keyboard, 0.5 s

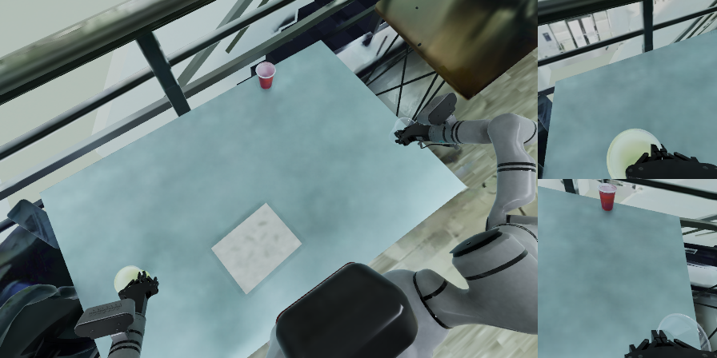R 422 749 424, -29 84 46, 71 -13 70, 4. L -339 745 -10, -26 68 68, 96 14 23, 4. Camera 855, 0 94 34, 100 0 0

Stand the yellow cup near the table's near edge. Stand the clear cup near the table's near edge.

R> d28 f13 s64 e1 x1 L> d46 f3 s115 x3
